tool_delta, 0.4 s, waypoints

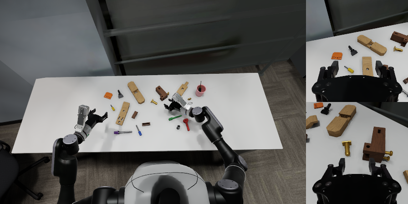R 80 1077 505, -67 50 56, 65 1 76, 43. L -323 905 367, 25 50 83, 96 0 -29, 66. Camera 1159, -2 90 43, 100 2 0

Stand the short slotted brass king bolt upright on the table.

R494481577513500492499 L500500500
